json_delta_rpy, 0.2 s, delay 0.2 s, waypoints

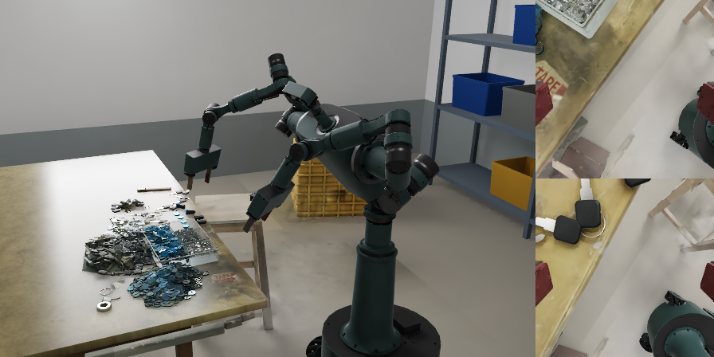R 655 -357 70, 12 -23 -97, -89 -45 0, 86. L 656 199 135, 27 -42 -87, -84 -55 0, 86. Base. Camera 1254 1565 817, -40 -85 -34, -91 42 0

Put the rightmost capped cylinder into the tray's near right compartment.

{"right": {"position": {"x": -0.4, "y": 0.0, "z": -0.4}, "rotation": {"roll": 0.4, "pitch": 0.5, "yaw": 0.7}}, "left": {"position": {"x": -0.6, "y": -0.1, "z": 0.0}, "rotation": {"roll": -0.2, "pitch": 0.5, "yaw": 0.0}}, "base": {"forward": 19.0, "left": 2.9, "turn_left": 2.4}}
